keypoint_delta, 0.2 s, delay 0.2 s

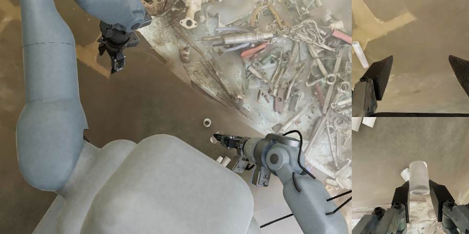R 136 1366 175, -50 80 32, -84 -54 5, 25. L -214 1314 397, -30 94 -18, 52 0 -86, 69. Camera 1467, 0 99 17, 100 0 0

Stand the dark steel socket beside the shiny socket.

R488505540459480485504512460 L500500500502500496498500504
